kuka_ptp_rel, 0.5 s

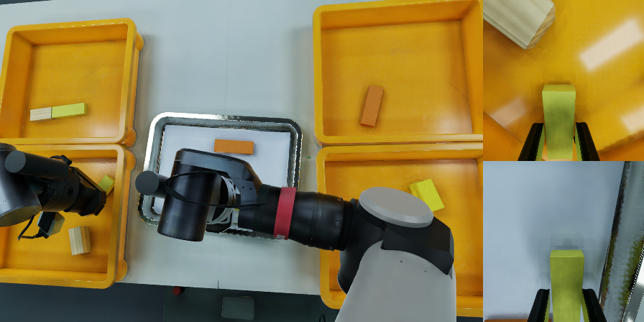R joints -46 -29 64 -110 -30 92 84, 182 -54 28, -1 0 -100, -100 8 1, 28. L joints -24 61 -44 -119 39 73 -112, 197 251 26, 0 0 -100, 58 81 0, 28. Camera 154 -198 720, 17 16 -97, 3 -99 -15

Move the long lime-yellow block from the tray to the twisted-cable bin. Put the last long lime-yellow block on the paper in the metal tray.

R: PTP_REL {A1 -1.32, A2 -14.93, A3 -10.33, A4 -13.51, A5 -12.57, A6 4.25, A7 -1.17}
R: GRIP(0.0)
L: PTP_REL {A1 -6.94, A2 3.86, A3 1.18, A4 -13.17, A5 6.87, A6 11.39, A7 2.75}
L: GRIP(0.0)
